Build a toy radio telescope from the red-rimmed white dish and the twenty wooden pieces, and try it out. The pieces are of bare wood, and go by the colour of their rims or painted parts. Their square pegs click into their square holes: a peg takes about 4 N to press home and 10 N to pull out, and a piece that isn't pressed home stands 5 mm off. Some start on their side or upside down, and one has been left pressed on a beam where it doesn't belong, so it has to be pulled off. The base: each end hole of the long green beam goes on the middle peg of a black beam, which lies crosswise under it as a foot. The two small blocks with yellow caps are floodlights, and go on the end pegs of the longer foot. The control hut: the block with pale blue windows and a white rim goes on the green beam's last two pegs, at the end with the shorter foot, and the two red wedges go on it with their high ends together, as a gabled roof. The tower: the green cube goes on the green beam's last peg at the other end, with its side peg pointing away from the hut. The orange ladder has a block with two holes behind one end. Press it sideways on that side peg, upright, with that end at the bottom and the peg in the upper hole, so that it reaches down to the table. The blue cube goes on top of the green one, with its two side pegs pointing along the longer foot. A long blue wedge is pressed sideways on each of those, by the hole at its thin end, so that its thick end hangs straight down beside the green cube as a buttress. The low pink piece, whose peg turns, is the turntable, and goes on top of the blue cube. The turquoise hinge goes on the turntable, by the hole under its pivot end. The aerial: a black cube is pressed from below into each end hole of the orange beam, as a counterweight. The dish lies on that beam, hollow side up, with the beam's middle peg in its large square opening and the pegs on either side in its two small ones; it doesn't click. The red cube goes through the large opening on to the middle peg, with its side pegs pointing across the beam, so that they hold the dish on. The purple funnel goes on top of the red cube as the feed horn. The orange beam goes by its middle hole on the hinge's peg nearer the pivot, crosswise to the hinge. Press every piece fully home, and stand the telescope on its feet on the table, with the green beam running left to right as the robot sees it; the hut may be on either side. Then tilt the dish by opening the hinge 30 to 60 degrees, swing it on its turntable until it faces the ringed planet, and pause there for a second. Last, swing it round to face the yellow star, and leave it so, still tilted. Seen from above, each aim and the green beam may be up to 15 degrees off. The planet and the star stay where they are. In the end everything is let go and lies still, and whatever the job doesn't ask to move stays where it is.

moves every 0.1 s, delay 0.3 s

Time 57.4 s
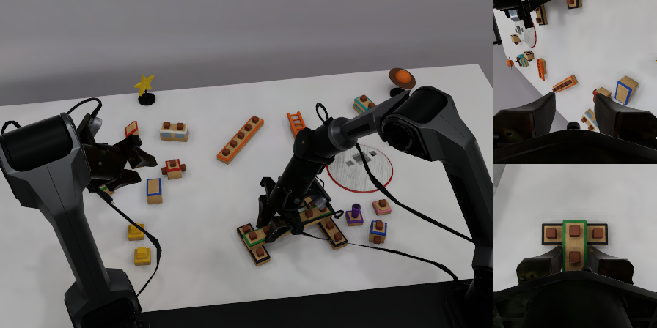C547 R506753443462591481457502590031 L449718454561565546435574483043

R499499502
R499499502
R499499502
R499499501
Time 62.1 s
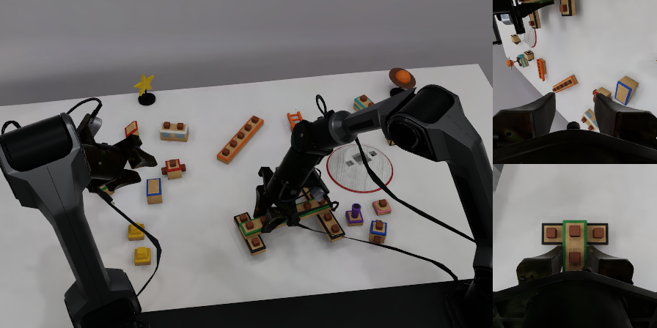C547 R501746447460591487466498594031 L449718454561565546435574483043

R478506513499514500490
R482504512499511500490
R487508509500507500490
R491511506500504500490
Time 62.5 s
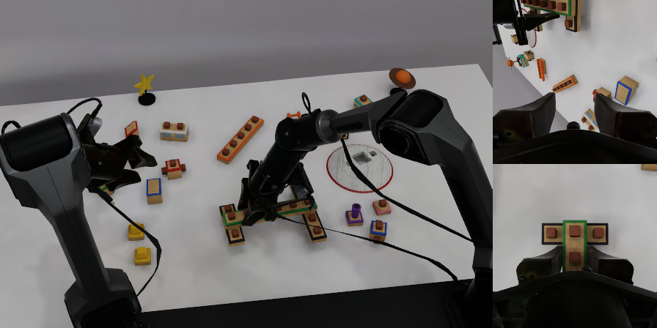C547 R494747450459591491479501598031 L449718454561565546435574483043

R494513505
R495513505500502500490
R494511504501502501490
R493510504
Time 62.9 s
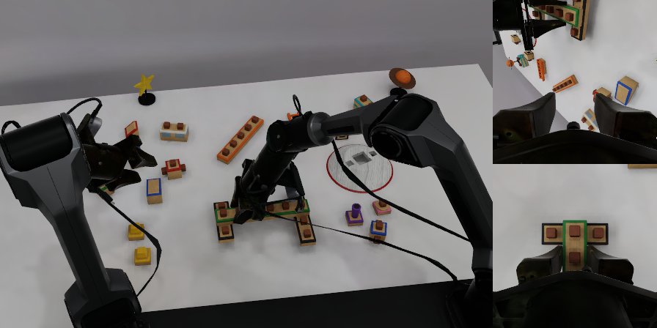C547 R491749451459591493485501599031 L449718454561565546435574483043

R493510505501503501490
R494509503
R495506503
R495503503
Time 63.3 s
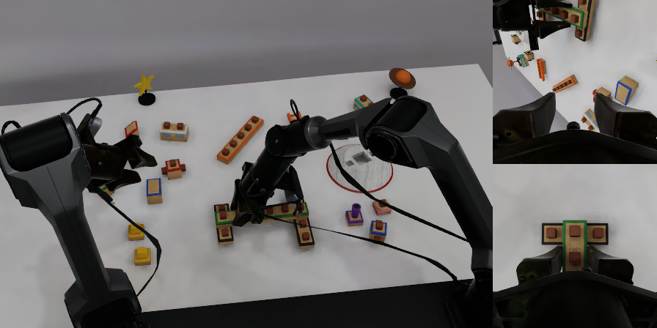C547 R491752452459591495487500599031 L449718454561565546435574483043

R495501503
R495501502
R496502502
R497502502
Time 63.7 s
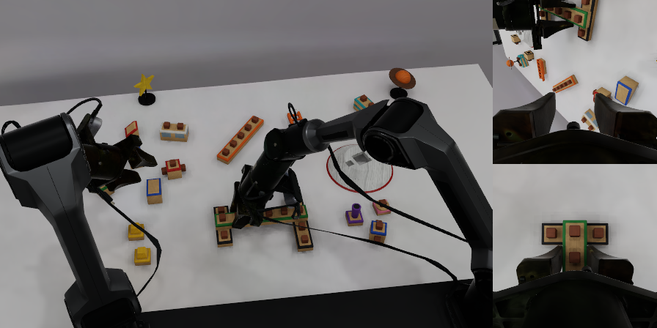C547 R490753452459591495488500599031 L449718454561565546435574483043

R498501501
hold
hold
hold
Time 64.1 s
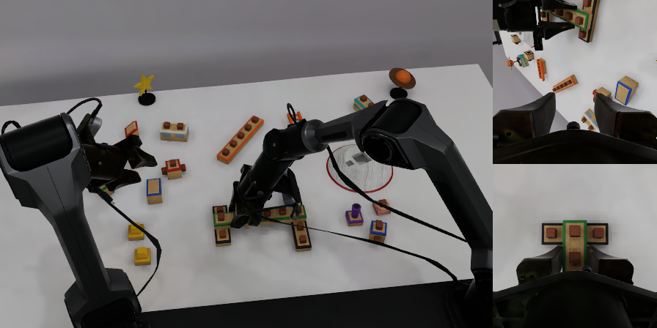C547 R490754453459591495488500599031 L449718454561565546435574483043

hold
R500500500500500500514 L500500500500500500511
R500500500500500500514 L500500500500500500511
R500500500500500500512 L500500500500500500506
hold
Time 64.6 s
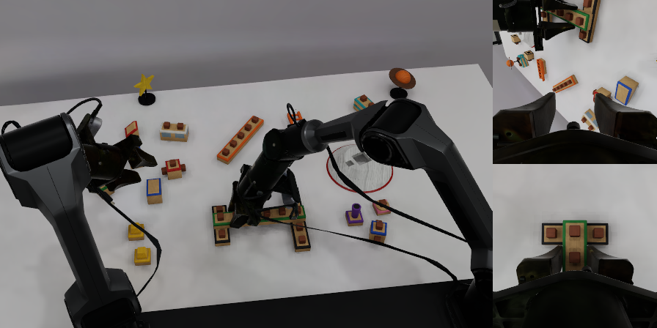C547 R490754453459591495489500599032 L449718454561565546435574483047

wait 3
R502494500 L499505496497501504500
R503488500 L499511492495502508500
R507476500 L497519487493504513500
R511467499500498500500 L496523484491505517500
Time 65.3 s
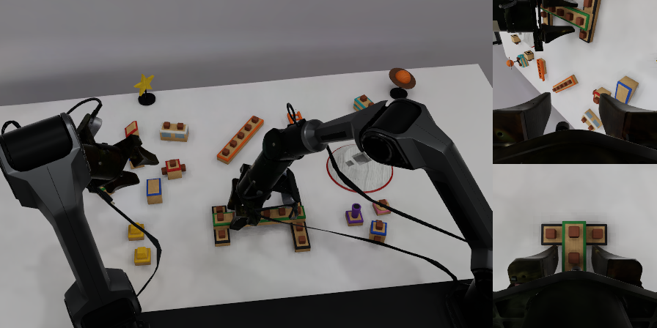C547 R489754453458591495489500599043 L449718454561565545434573483053

R526470499501494499500 L496523483491505518500
R539478500502492498500 L496522483491505517500
R544486500502490497500 L497519484493504515500
R546490500503489498500 L497518485493503514500
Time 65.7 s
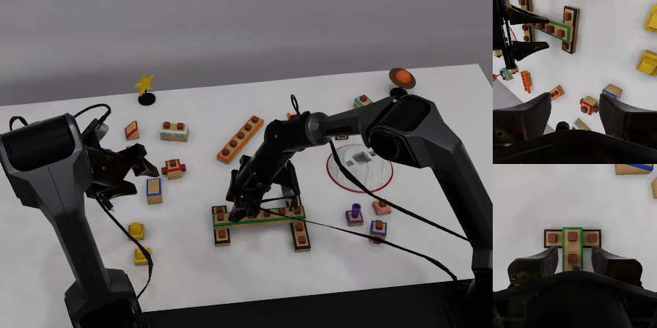C547 R490744454456590497489498599043 L449724450552577535423561481053

R546491499503488499500 L497518486494503514500
R548491498503487499500 L496518486494503514500
R548491499503487499500 L496518487494503514500
R548491498503487499500 L495518487494503514500
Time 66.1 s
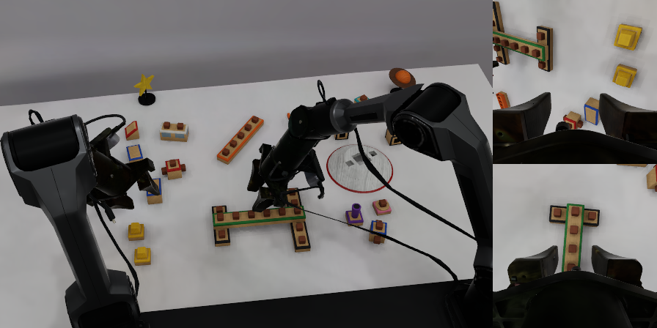C547 R504740455458591496478494597043 L448730445542587525414547481053

R547491498503487499500 L496519487493504514500
R547492497503487499500 L496520486493504514500
R547492497503487499500 L496520486493504514500
R547492496503487500500 L496520486494503514500
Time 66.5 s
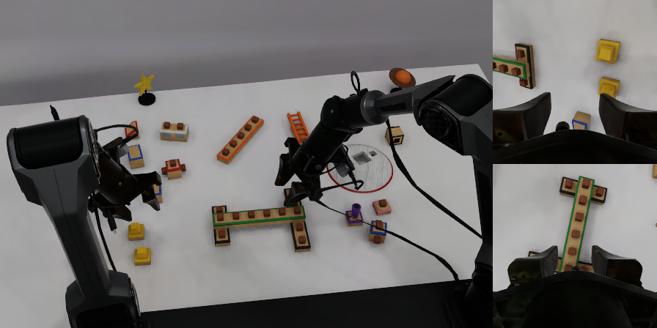C547 R518737456459591496466489593043 L448736441530594517407533483053

R547492496503487500500 L496520486494503514500
R547492496503487500500 L496520487494504514500
R547492495502487500500 L496519487494504513500
R547492495502486499500 L497520490496503511500
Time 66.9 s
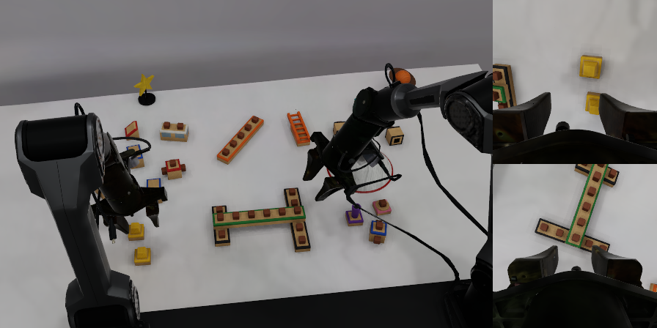C547 R533734457459591496455484588043 L447741436517598507403518486053

R547492495503486499500 L498521492497502508500
R548492494503485499500 L499522495498502506500
R548493494503485499500 L499515497499501504500
R545494493502486499500 L500508499
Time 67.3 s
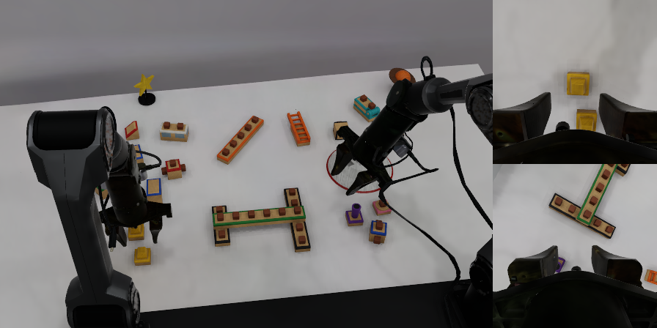C547 R547730458459591495445480581043 L445748432504600499401504489053

R539495493502488499500 L501503500
R533496492501489499500 L501502500
R521498492500492499500 L502502500
R518498492499493499500 L502502500
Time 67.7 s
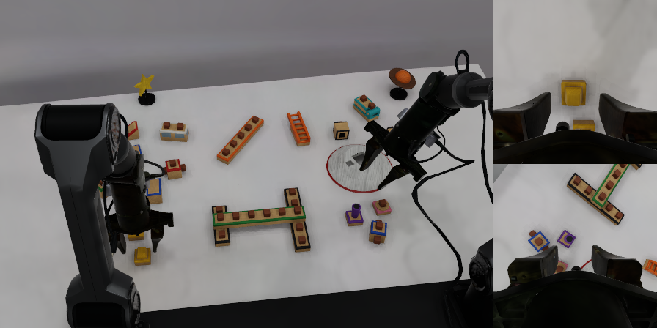C547 R561728459459591495436476573043 L445751431501600498401501490053

R516498492499494499500
R517498493500494499500
R515498494500494499500
R514498494500495499500
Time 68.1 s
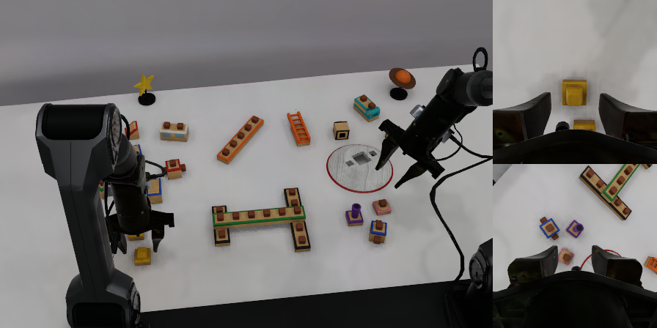C547 R567727459460591494432475569043 L445751432501600498401501490053

R512498494499495499500
R512498494499495499500
R512497494500495500500
R510497496500496500500
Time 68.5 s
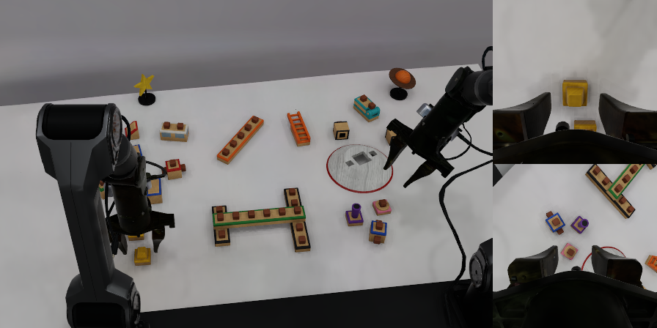C547 R571727459461592494429474566043 L445751431501600499401501490053

R507498496500497500500
R504499495499497499500
R503499495499497499500
R503499495
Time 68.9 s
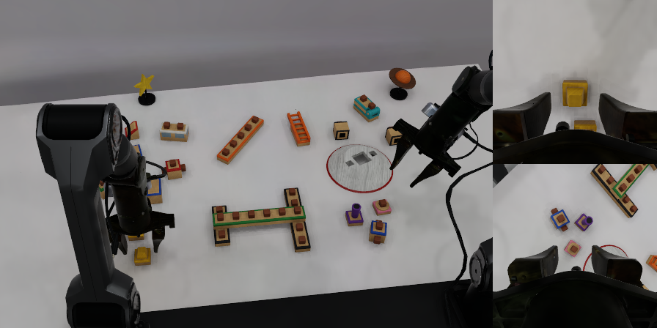C547 R573726459461592494428473564043 L445751431501600499400501490053

R502499495
R502499496
R501499498
hold
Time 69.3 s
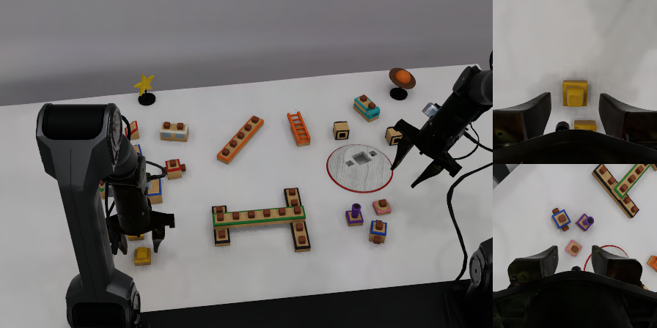C547 R573726458461592493427474563043 L445751431501600499400501490053

hold
hold
hold
L499506501501501500500
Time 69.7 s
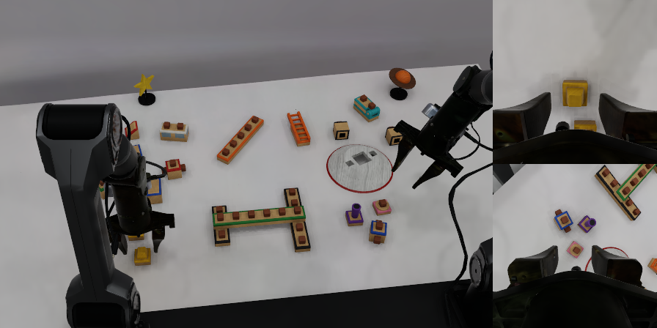C547 R573726457461592492426475562043 L445751431501600499400501490053

L498512502
L498514503
L498513503
L498510502
L498509501
L498509501
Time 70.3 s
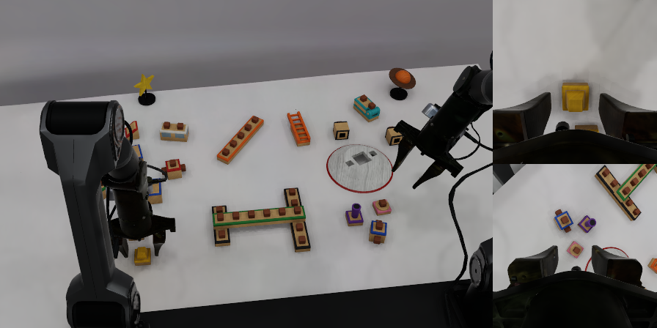C547 R573726457461592492426475562044 L446755432501600499400501492053

L498508501
L498508501
L498505501
L498503501
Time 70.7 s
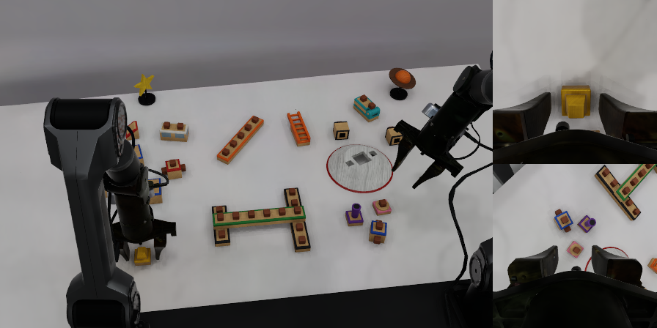C547 R573726457461592492426475562044 L446759432501600499400501492053

L498501500
hold
hold
hold
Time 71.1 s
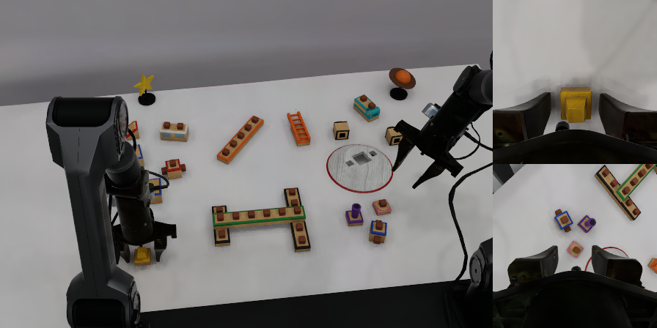C547 R573726457461592492426475562044 L446760432501600499400501492053

hold
hold
hold
hold
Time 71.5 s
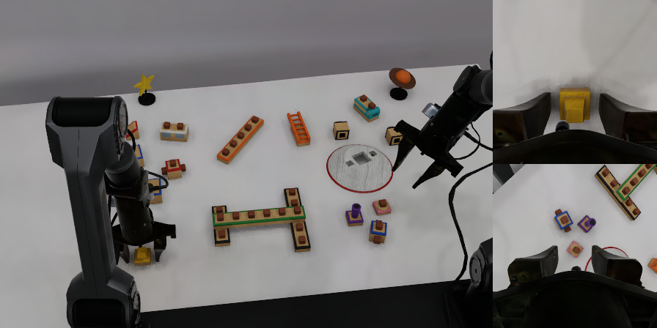C547 R573726457461592492426475562044 L445760432501600499400501491053

hold
hold
L500499500501500500460
L500500500501500500460
L500500501500500500460
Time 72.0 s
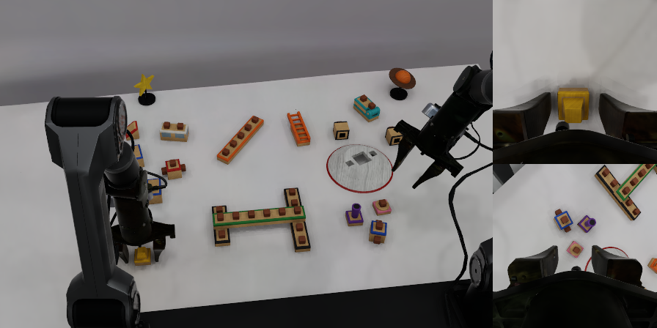C547 R573726457461592492426475562044 L445760432501600499400501491053

L500499502500500500470
L500499501500500500470
L500499501500500500470
L501484501
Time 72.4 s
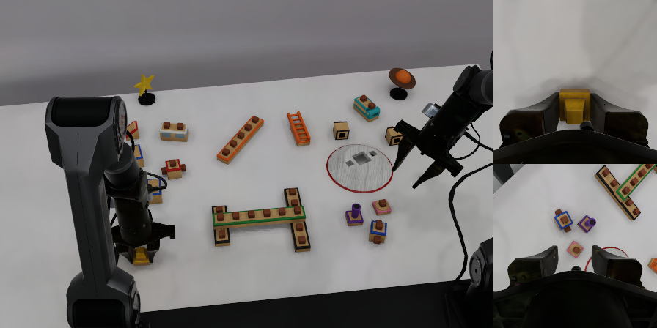C547 R573726457461592492426475562044 L445760432501600499400501491031

L501469501
L515467502
L529472502
L537478503
L541485503
